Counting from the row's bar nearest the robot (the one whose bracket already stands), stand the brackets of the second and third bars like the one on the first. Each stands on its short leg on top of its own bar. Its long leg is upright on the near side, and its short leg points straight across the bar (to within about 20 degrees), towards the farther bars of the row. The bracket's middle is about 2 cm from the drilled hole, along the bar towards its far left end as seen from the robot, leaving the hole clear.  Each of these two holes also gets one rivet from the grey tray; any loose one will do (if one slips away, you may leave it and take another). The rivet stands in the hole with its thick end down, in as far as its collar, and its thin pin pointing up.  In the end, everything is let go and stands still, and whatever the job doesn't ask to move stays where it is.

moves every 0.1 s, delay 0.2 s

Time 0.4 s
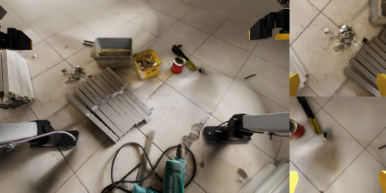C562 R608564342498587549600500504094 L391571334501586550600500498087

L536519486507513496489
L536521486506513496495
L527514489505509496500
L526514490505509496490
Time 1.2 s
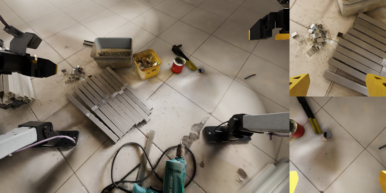C562 R608564342498587549600500504094 L411586325519580557596498471065

L527516490506508497490
L531521486505510497494
L520515490504506498500
L519515491504505498490
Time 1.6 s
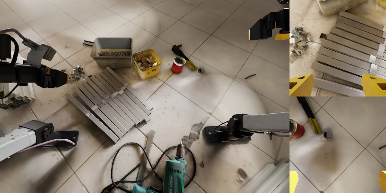C562 R608564342498587549600500504094 L422593320530576557591495459055

L523517491506506497490
L528521488506508497495
L518515491504505498500
L518515492504504498490
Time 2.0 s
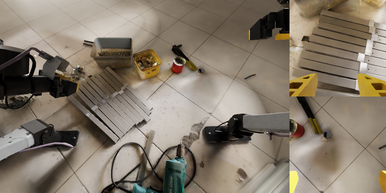C562 R608564342498587549600500504094 L431600316539573557585495448046

L522516492506506498490
L527522488506508497495
L517516492504504498500
L512516495503502499495
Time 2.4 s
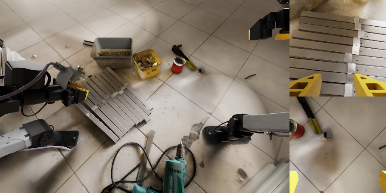C562 R608564342498587549600500504094 L438606313545570555580495440037

L510515499504501498495
L510518498503502499500
L508517497
L505509499
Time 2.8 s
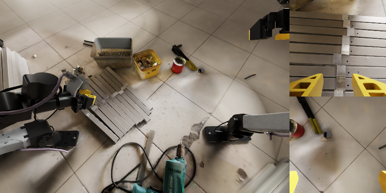C562 R608564342498587549600500504094 L444613310551567554575496434032

L502508501
L500507503
L500508502
L500508502
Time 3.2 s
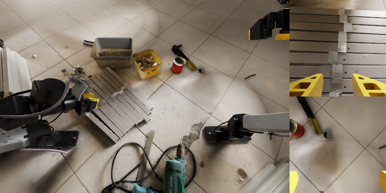C562 R608564342498587549600500504094 L446618309552567554574497433032

L501507502
L500507501
L500507501
L501503502
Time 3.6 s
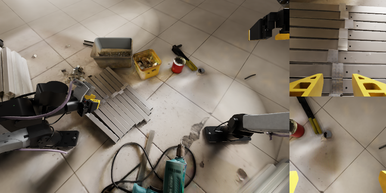C562 R608564342498587549600500504094 L446622309551567554574497433032

L501500502
L501498502
L501497502
L501497502
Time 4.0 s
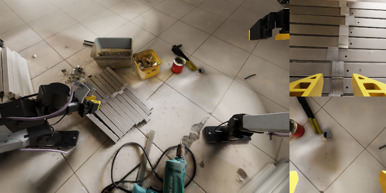C562 R608564342498587549600500504094 L446623309551567554575497433032

L501497502
L501498502
hold
hold
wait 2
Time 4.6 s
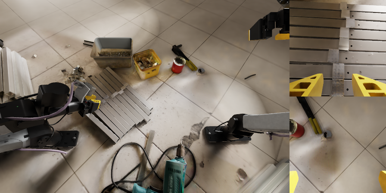C562 R608564342498587549600500504094 L446623309551566555575497434032

L500503499
L499506498499501501500
L499506498
L499507498498501502500
L499507497498501503500
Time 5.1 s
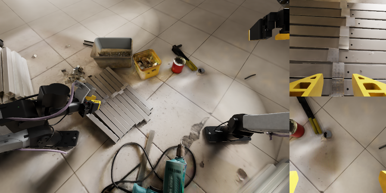C562 R608564342498587549600500504094 L446624309551566555575497434032

L500506497498501502500
L500507497498501502500
L499508497497500503500
L499507498498500502500
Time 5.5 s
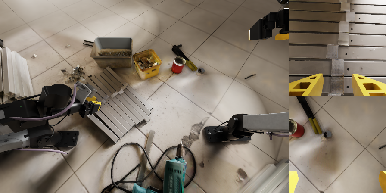C562 R608564342498587549600500504094 L446626308550569553575498433032

L499505499498500502500
L498505499
L498505499498500502500
L498505499498500503500
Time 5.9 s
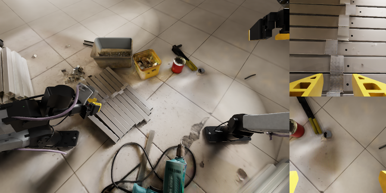C562 R608564342498587549600500504094 L446628307548571551574498433032

L498506499498500503500
L499505499498500502500
L499504499498500502500
L499504499
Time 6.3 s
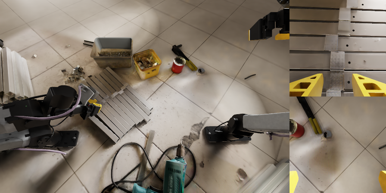C562 R608564342498587549600500504094 L445630307546574550574499433032

L499504499498500502500
L498505499498500502500
L498505499498500503500
L498504499498500502500
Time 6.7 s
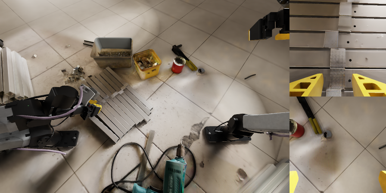C562 R608564342498587549600500504094 L445632307544575549575499433032

L498504499498500502500
L498504499498500502500
L498506499498500503500
L500500500500500500500
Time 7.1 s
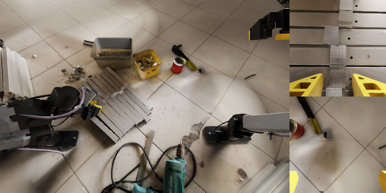C562 R608564342498587549600500504094 L444633306543577547575500433032

L500500500
hold
hold
L500500499500500500468
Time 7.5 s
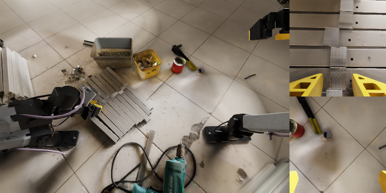C562 R608564342498587549600500504094 L444633307543577548575500434032

L500500499500500500468
L499500499500500500484
L499500500500500500484
L499501500500500500484
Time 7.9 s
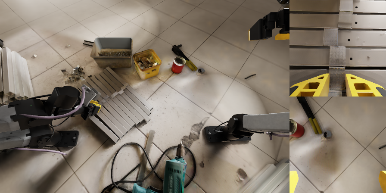C562 R608564342498587549600500504094 L445633307543577548575500433017

L500497500501500499490
L501493501502500497490
L501489501503500496490
L501486501504500495490
L501485501504500495490
L501484501504500495490
L501485501502500497490
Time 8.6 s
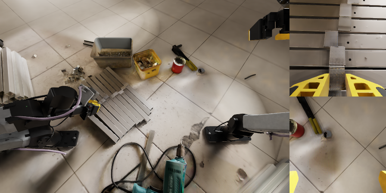C562 R608564342498587549600500504094 L445630307546574550575499433017

L500486502
L501486505496500503490
L503481508493500506490
L504479511489501508490
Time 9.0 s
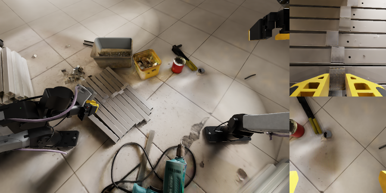C562 R608564342498587549600500504094 L443629306545574550575499434017

L504481512487502509490
L504483512487503510490
L505484511486504510490
L505484512487504509490
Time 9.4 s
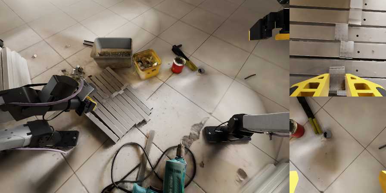C562 R608564342498587549600500504094 L440627307531587538577501436017

L505484513487503509490
L505484514487503509490
L505486514486503509490
L504489515486502509490
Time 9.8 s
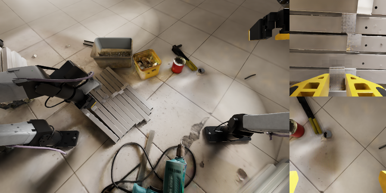C562 R608564342498587549600500504094 L438626309514597519576502435017

L503491515486502509490
L502494516486502510490
L501495517486502510490
L500498518486501510490
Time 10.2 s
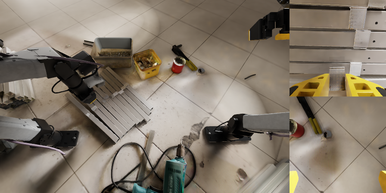C562 R608564342498587549600500504094 L437625311498600500576501435017

L499500519487501511490
L498501518488501510490
L497502518490501509490
L497501517492501507490
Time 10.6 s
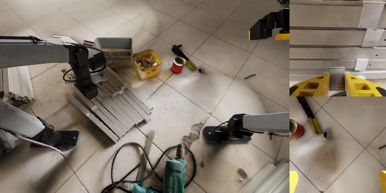C562 R608564342498587549600500504094 L436625313484597482575500434017

L499500514496501504490
L499500513496501504490
L497500513494501505490
L496502515493500507490
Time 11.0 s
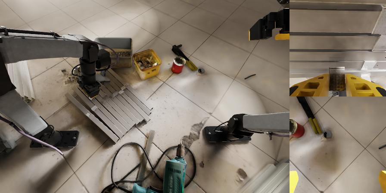C562 R608564342498587549600500504094 L434627315474592470575500434017

L497503514494500506490
L499501512497500503490
L500499510
L500498509
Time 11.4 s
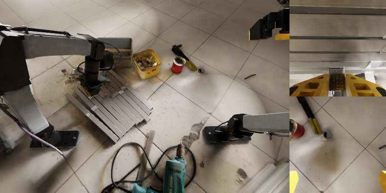C562 R608564342498587549600500504094 L433628317466586462575500434017

L500499508
L500499507
L500499506
L500500503
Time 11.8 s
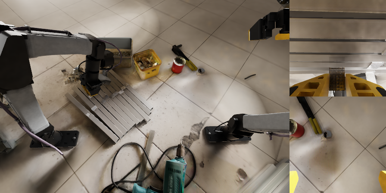C562 R608564342498587549600500504094 L433628318466586462575500434017

hold
hold
hold
L499501500500500500509
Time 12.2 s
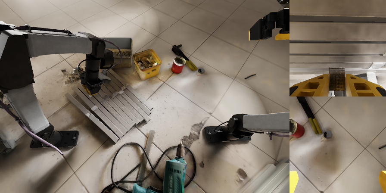C562 R608564342498587549600500504094 L433628319466586462575500434017

L498502499
L498504498499500501500
L499505497
L499507497497500502500
L498507497497500502500
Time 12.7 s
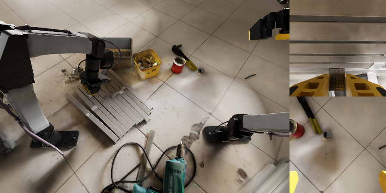C562 R608564342498587549600500504094 L433628319466586462575500434017

L498507497497500502500
L499505497
L499505497
L499505497498500501500
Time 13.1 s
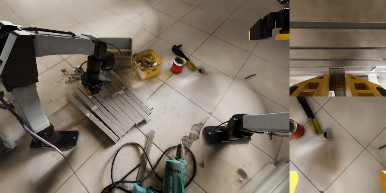C562 R608564342498587549600500504094 L432630319464584459575500434017

L498506497497500502500
L498507497497500502500
L499507497
L500500500500500500500
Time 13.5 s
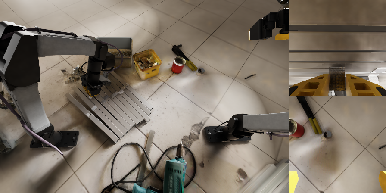C562 R608564342498587549600500504094 L432630318463583458575500434017

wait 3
L501504501
L502508502
L502511503
L503513503
L503513502
L504514504
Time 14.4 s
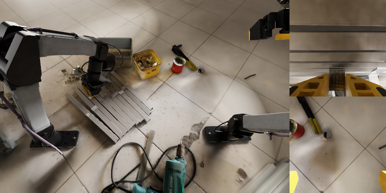C562 R608564342498587549600500504094 L432631318463582457575499434017

L505515505
L506516506
L507517507
L506515506
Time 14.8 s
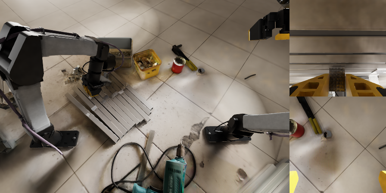C562 R608564342498587549600500504094 L432631319462581456575499434017

L505514505
L505511504
L505511504
L505511503
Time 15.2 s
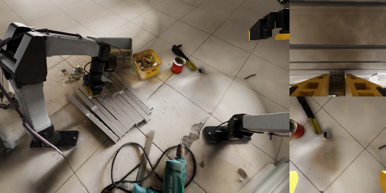C562 R608564342498587549600500504094 L433632320462581456575499434017

L505511503
L504511503
L505511503
L503508502
L502505502501500499500
L501503501
L500500500500500500500
L500500500500500500514
L501501501
L501501501501500500496
L501501501501500500495
L501501501
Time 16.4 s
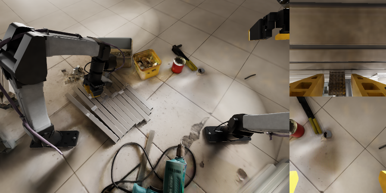C562 R608564342498587549600500504094 L433632320462581456575499434028

hold
hold
hold
hold
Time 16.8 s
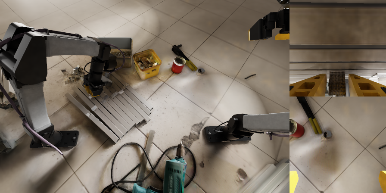C562 R608564342498587549600500504094 L433632320462581456575499434024

L501501501500500500507
L501501500500500500507
hold
hold
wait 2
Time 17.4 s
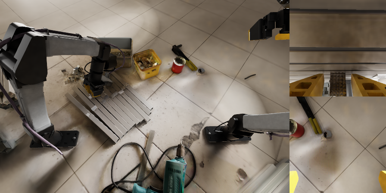C562 R608564342498587549600500504094 L433633320462581457575500433030

L502491502504500497500
L503481504508500494500
L505473506510500492500
L506467505510500490500
L506472499512500487500
L506479494514500485500
L505484485515500483500
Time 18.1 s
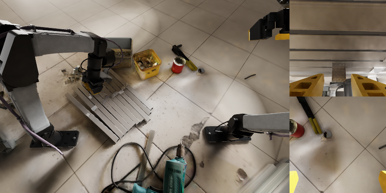C562 R608564342498587549600500504094 L434628322466586463575501433030

L504487478513500483500
L504490476513500483500
L506492475513500483500
L506494475513500483500
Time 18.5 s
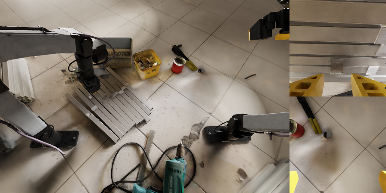C562 R608564342498587549600500504094 L436624321482597483575502434030

L505495476513500483500
L505497476512499483500
L504498476512499483500
L504501477512500484500
